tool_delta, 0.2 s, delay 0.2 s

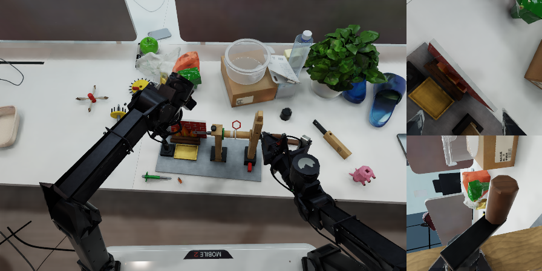R 150 690 365, -38 22 90, -2 97 -25, 22. L -108 652 426, 0 86 51, 68 -37 63, 65. Camera 863, -4 88 48, 100 4 0

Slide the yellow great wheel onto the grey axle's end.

R500500500500500500479 L553491536493503523509
